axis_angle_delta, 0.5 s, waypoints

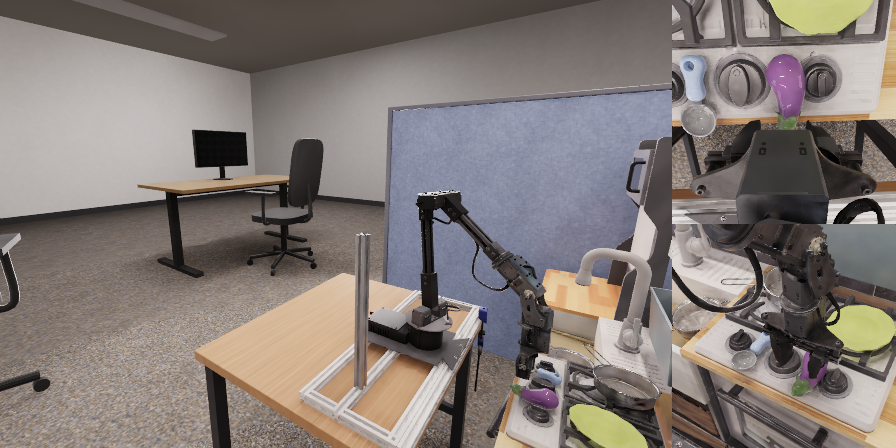R 217 -51 66, 5 0 -100, -2 -100 0, 37. Camera 262 -714 477, -59 77 -22, 79 61 0

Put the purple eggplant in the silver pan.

position: 0.2 -0.7 -1.6; rotation: 0.13 0.86 -0.49 3.4; gripper: 3.7
